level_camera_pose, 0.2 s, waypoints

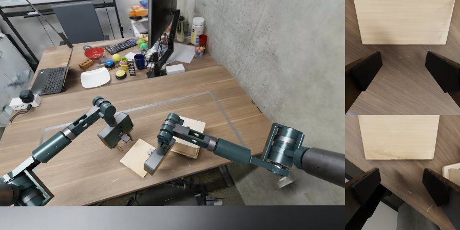R -68 728 288, -15 98 10, 55 0 84, 68. L -236 744 392, 15 98 -10, -54 0 -84, 67. Base. Camera 791, 0 79 61, 100 0 0
R483682322485598510555500584068 L441686348515598490446500416067 B500500500

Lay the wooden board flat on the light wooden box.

R483685322485598510555500584069 L441688348515598490446500416067
